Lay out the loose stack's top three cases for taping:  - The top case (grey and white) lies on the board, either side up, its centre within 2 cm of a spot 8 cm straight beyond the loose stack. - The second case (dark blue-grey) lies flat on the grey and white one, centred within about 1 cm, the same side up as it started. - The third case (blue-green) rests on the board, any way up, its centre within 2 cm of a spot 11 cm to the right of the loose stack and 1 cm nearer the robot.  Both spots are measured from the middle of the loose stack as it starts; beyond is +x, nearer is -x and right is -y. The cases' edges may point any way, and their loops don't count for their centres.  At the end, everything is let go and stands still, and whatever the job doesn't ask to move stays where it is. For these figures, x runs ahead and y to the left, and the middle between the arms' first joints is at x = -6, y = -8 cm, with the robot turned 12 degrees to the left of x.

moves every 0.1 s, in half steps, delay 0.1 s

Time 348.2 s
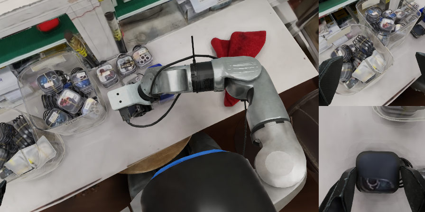C579 R480673281455587481464502593050e541616286 L421616238514559580599498485082e451603179

R500480500497518501500
R494478500497530503500
R494482504499538502500
R495484509499542502500
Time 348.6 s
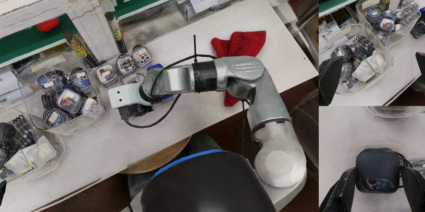C579 R480671282453588489479501598050e542618286 L421616238514559580599498485082e451603179

R494484511497542503500
R495486515497542503500
R494488517499542504500
R495490521499544504500
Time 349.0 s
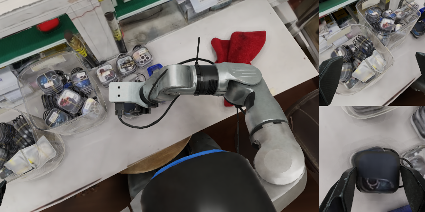C579 R480670284451587501504501600050e542623284 L421616238514559580599498485082e451603179

R496490526499544502500
R496490526497544503500
R496492526497544503500
R496494526497544503500
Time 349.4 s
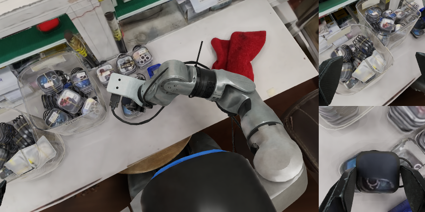C579 R480670289454587515530500595050e540628280 L421616238514559580599498485082e451603179

R496494526499542502500
R496494526499542502500
R496494524499544504500
R497494522497544503500
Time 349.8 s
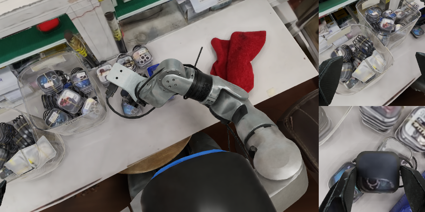C579 R480670294460587527554498584050e537631277 L421616238514559580599498485082e451603179

R496494520497544503500
R496494520499542504500
R495496515499542504500
R496496513499542504500
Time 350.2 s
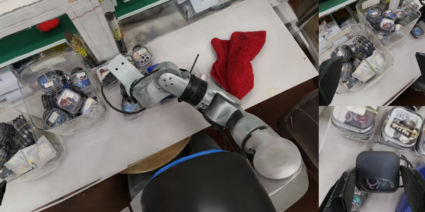C579 R479670298468587537574499567050e534633274 L421616238514559580599498485082e451603179

R495496509499544504500
R497496508499540502500
R498496506501534503500
R497500503502520501500
